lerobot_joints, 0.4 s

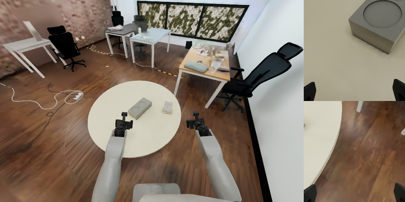R joints 6 -9 -1 96 1 -39 1, 590 -302 143, 78 -9 -62, 2 -99 16, 89. L joints -6 8 0 -96 0 40 0, 588 283 136, 76 8 -64, -2 -99 -14, 89. Torso joints -135. Base. Camera 159 63 885, 66 -1 -75, -1 -100 1
{"right_j1.pos": 6.4, "right_j2.pos": -9.3, "right_j3.pos": -0.8, "right_j4.pos": 96.5, "right_j5.pos": 0.9, "right_j6.pos": -39.2, "right_j7.pos": 0.9, "right_grip.pos": 99, "left_j1.pos": -6.4, "left_j2.pos": 8.3, "left_j3.pos": -0.5, "left_j4.pos": -96.5, "left_j5.pos": 0.2, "left_j6.pos": 40.3, "left_j7.pos": -0.3, "left_grip.pos": 99, "t1.pos": -135.0, "forward.pos": 0.0, "left.pos": 0.0, "turn_left.pos": 0.0}

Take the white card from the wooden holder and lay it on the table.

{"right_j1.pos": 6.4, "right_j2.pos": -9.3, "right_j3.pos": -0.8, "right_j4.pos": 96.5, "right_j5.pos": 0.9, "right_j6.pos": -39.2, "right_j7.pos": 0.9, "right_grip.pos": 99, "left_j1.pos": -6.4, "left_j2.pos": 8.3, "left_j3.pos": -0.5, "left_j4.pos": -96.5, "left_j5.pos": 0.2, "left_j6.pos": 40.3, "left_j7.pos": -0.3, "left_grip.pos": 99, "t1.pos": -135.0, "forward.pos": 19.6, "left.pos": 0.1, "turn_left.pos": 0.6}
